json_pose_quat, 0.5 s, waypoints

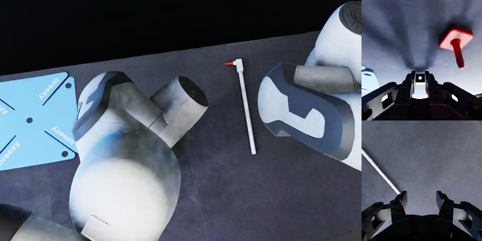R 467 -315 129, -2 3 -100, -63 -78 0, 49. L 429 113 23, -22 66 -72, -95 -31 1, 16. Camera 144 -26 1000, 38 -6 -92, -15 -99 0
{"right": {"position": [0.467, -0.315, 0.129], "rotation": [0.008, -0.942, 0.334, 0.015], "gripper": 0.049}, "left": {"position": [0.429, 0.113, 0.023], "rotation": [0.220, -0.748, 0.546, 0.306], "gripper": 0.016}}

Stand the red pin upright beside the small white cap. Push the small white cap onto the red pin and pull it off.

{"right": {"position": [0.464, -0.328, 0.134], "rotation": [0.002, -0.947, 0.322, 0.000]}, "left": {"rotation": [0.225, -0.749, 0.540, 0.312], "gripper": 0.040}}
